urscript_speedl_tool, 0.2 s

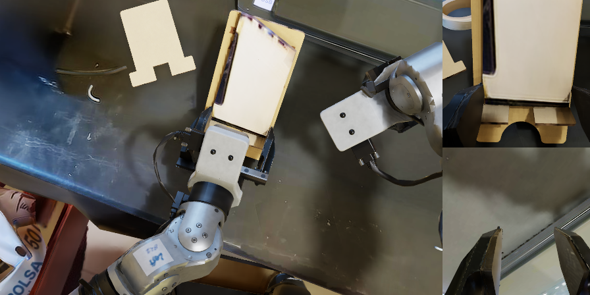R 188 795 176, -4 99 11, -48 -11 87, 42. L 22 830 155, 30 43 85, 95 -2 -32, 72. Camera 881, 0 99 15, 100 0 0

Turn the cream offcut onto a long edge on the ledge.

speedl(in_tool([0.000, 0.000, 0.000, 0.00, 0.00, 0.00]), a=5) # right
rq_move(116) # right
speedl(in_tool([0.011, -0.005, -0.013, 0.02, -0.02, 0.05]), a=5) # left
rq_move(155) # left
